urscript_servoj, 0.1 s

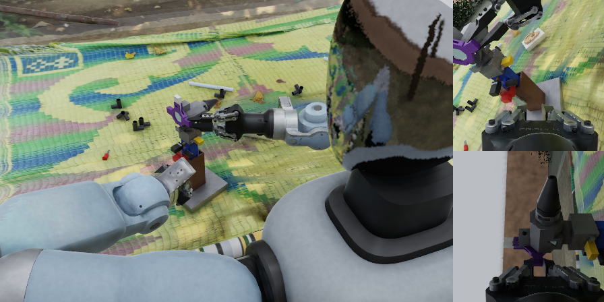R joints 4 44 -50 98 156 -17 -8, 539 92 270, 35 94 1, 0 1 -100, 16. L joints -64 -21 115 -133 -58 23 -18, 469 136 166, 70 -40 -59, -71 -44 -55, 24. Camera -243 272 883, 71 -24 -66, -32 -95 0
servoj([0.0749, 0.7665, -0.8707, 1.7178, 2.7268, -0.3054, -0.1389]) # right
rq_move(216) # right
servoj([-1.1257, -0.3621, 2.0038, -2.3220, -1.0044, 0.4039, -0.3135]) # left
rq_move(197) # left

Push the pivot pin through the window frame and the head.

servoj([0.0458, 0.7715, -0.8374, 1.7142, 2.7174, -0.3155, -0.1275]) # right
rq_move(255) # right
rq_move(196) # left
